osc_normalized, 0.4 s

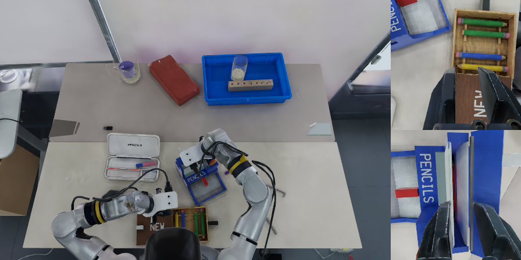R 342 -74 129, 0 32 -95, 91 39 13, 20. L 180 24 130, 1 -55 -84, -100 -5 3, 21. Camera 36 -45 1039, 42 -3 -91, -7 -100 0

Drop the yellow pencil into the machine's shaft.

[-0.067, -0.102, 0.231, 0.027, 0.019, -0.021, 0.51, -0.049, -0.031, -0.132, 0.123, 0.008, -0.755, 0.53]
